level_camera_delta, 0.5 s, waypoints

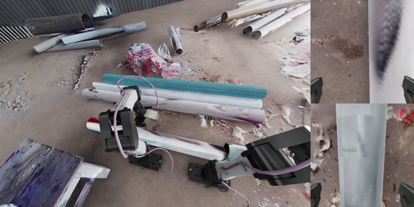R 544 610 77, 24 97 -8, -27 -1 -96, 90. L -119 613 305, 26 95 -19, -27 -12 -95, 90. Camera 733, -10 81 58, 99 12 0

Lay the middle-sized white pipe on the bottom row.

R500500500500500500500 L480495457490499510501
